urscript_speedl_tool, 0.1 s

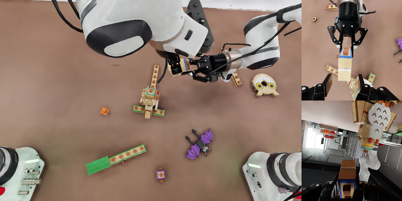R 152 562 361, -98 -2 -21, 20 22 -95, 32. L 93 453 321, 29 93 23, 24 17 -96, 53. Camera 790, 3 93 37, 100 -3 0

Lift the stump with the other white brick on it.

speedl(in_tool([0.000, 0.000, -0.004, 0.04, -0.01, 0.00]), a=5) # right
rq_move(255) # right
speedl(in_tool([0.002, 0.004, 0.016, -0.01, -0.02, 0.00]), a=5) # left
rq_move(104) # left
